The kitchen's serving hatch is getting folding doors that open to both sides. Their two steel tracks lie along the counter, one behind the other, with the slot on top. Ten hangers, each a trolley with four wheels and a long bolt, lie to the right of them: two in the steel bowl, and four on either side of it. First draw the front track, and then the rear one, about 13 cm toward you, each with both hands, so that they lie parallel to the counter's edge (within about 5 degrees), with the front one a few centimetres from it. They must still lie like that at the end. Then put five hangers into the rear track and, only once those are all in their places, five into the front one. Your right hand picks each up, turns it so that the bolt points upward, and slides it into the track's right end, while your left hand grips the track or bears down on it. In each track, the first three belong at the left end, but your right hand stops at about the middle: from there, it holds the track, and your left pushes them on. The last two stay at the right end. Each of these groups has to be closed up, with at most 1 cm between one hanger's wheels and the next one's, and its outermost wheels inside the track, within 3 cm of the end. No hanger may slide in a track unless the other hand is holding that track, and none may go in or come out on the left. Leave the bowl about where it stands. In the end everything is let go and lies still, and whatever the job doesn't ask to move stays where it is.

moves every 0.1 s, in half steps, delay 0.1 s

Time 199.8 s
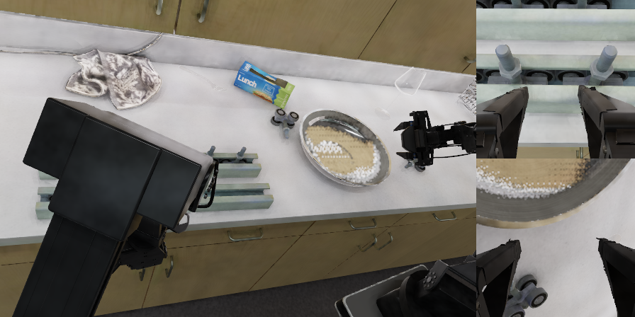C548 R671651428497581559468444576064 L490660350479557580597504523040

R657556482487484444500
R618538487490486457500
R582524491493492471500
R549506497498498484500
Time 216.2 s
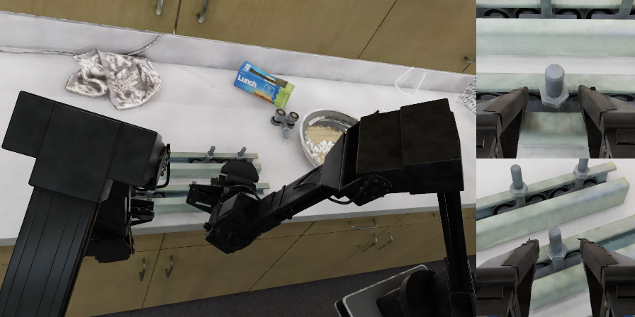C548 R536653367515546588599500483033 L478668356479552583597503522040

R570410571508570568531 L502534479490500498500
R587426587511580576531 L502532479490500498500
R591450593515586578519 L503534477488500497500
R584464599519586579500 L502534479490500498500
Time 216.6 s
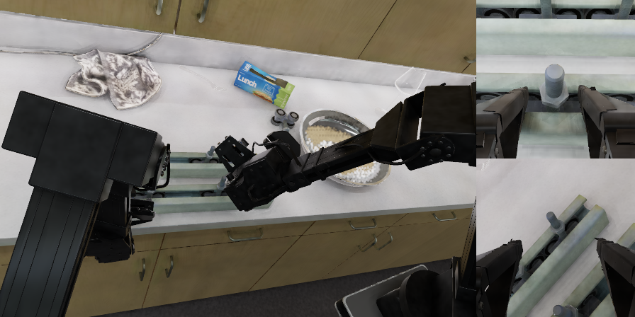C548 R548640379531550581575539447062 L478668356479552583597503522040

R578484603522586577500 L502534479490500498500
R579496607525588574500 L502534479489500500500
R577518611527590570500 L501536477487500499500
R579538611528590566500 L503534477490500498500
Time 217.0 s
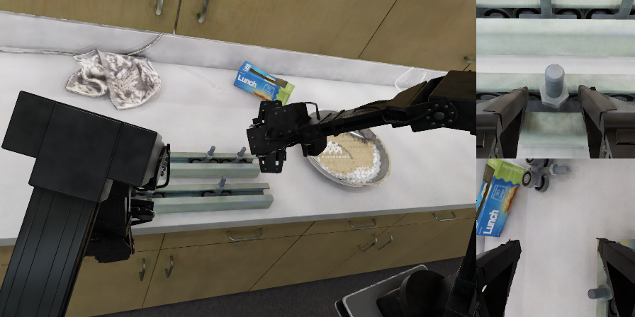C548 R563637397547559566512570430064 L478668356479552583597503522040

R576558613531588565500 L501536477487500499500
R569566614536588565500 L503536477487500499500
R555580610536584563500 L502534479490500498500
R545586608539582562500 L500534478490500498500
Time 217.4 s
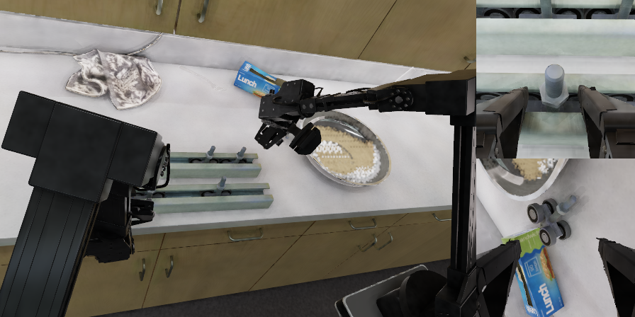C548 R577647417554568550448573457064 L478668356479553583597503522040

R527572585532562548500 L500534478490500498500
R512554564526546537500 L500534478489500500500
R497524538517522522500 L502534479490500498500
R490506519509506510500 L500534478490500498500
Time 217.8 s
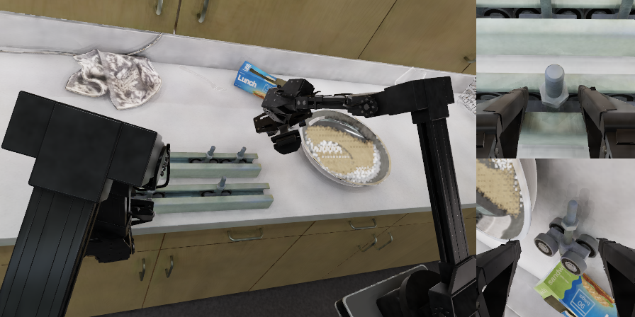C548 R584660430552574542420559495064 L478668356479553583597503522040

R491496511 L503534477490500498500
R492494508 L500534478490500498500
R492492508 L502534479490500498500
R492490509 L502534479490500498500
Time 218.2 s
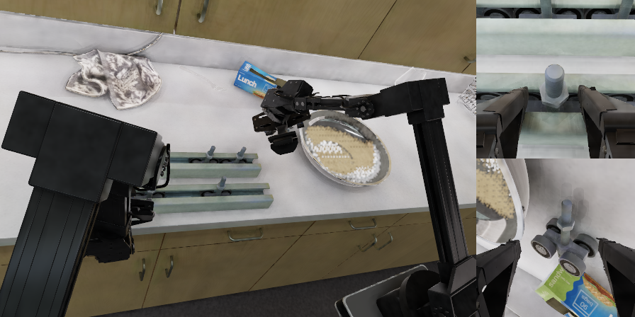C548 R584661431551575543418557498064 L478668356479553583597503522040

R492490508 L500534478490500498500
R493492506 L502534479490500498500
R498494504 L502534479490500498500
R497492503 L500534478490500498500
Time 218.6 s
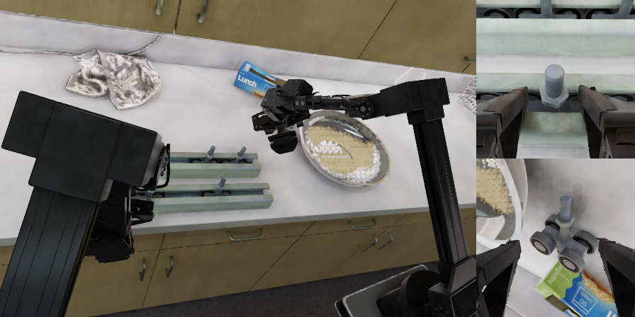C548 R583660431550575543418557497064 L478668356479553583597503522040

R497496501 L502534479490500498500
R497496501 L500534478490500498500
R497496501 L500534478490500498500
R496496500 L501534477490500498500
R497496501 L501534477490500498500
R497496501 L501534477489500500500
R497496501 L502534479489500500500
R499496502 L502532479490500498500
R499496502 L501536477487500499500
R499496502 L500534478490500498500
L502534479490500498500
L502534479490500498500
L502532479490500498500
L501534477489500500500
L502534479490500498500
R507510505501500498460 L502534479490500498500
R512522507502500496460 L502532479490500498500
R522546514504500491469 L502534479490500498500
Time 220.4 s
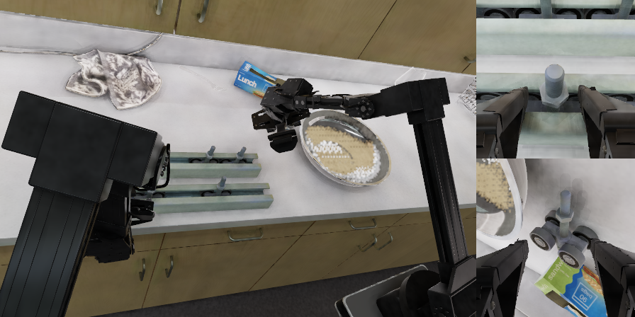C548 R583659433550574545418557498041 L478668356480552583597503522040

R533572514504500486488 L502532479490500498500
R540580513502502486500 L502534479490500498500
R546576515501502487500 L502534479490500498500
R545566512499502491500 L502534479490500498500
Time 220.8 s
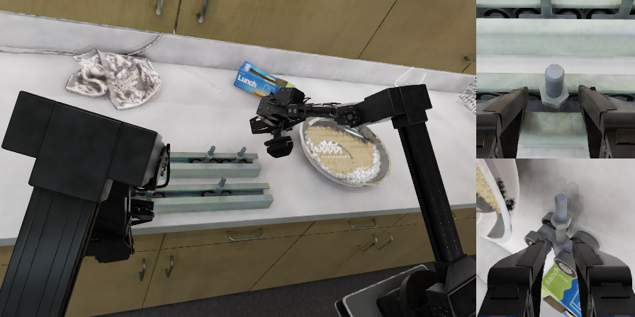C548 R585666437554569548421561500020 L478668356480552583597503522040

R543558512498502495500 L502532479490500498500
R533544505 L502534479490500498500
R525536498 L501534477489500500500
R516530494 L501534477489500500500
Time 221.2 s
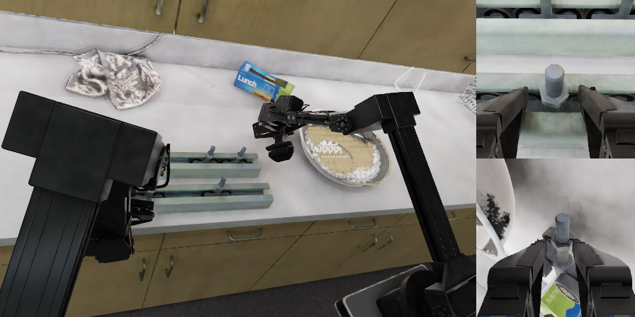C548 R590671440555567549422563501020 L478668356480552583597503522040

R512526492 L502532479490500498500
R515526491 L501536477487500499500
R515526489494502498500 L500534478489500500500
R515526489494502498500 L503534477490500498500
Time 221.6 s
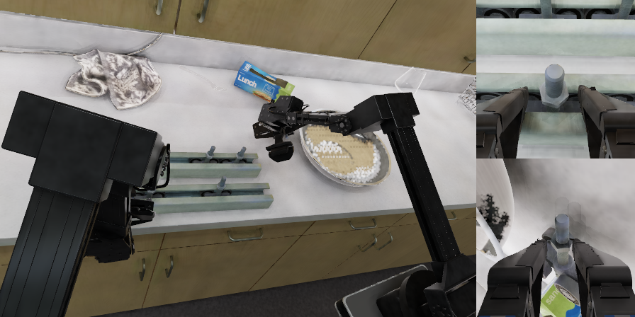C548 R590672440555567549422563501020 L478668356480552583597503522040

R512518492 L503534477490500498500
R506510496 L502534479490500498500
R504508495 L502534479490500498500
L502534479490500498500
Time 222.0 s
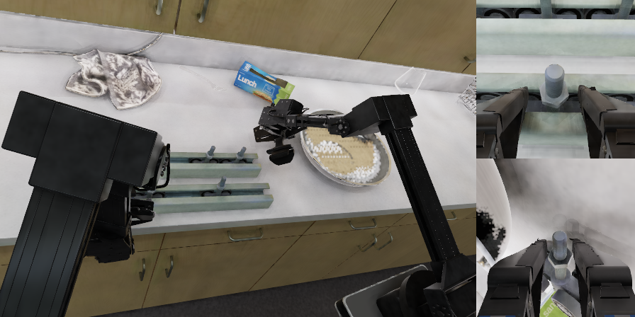C548 R592675439556568547423564501020 L478668356479552583597503522040

L501534477489500500500
L502534479490500498500
L500534478490500498500
L500534478490500498500
L502534479490500498500
L502534479490500498500
L500534478490500498500
L501536477487500499500
L502534479490500498500
L500534478490500498500
L501534477489500500500
L502534479490500498500
R497498501500498500479 L503536477488500497500
R497498501500498500479 L501536477487500499500
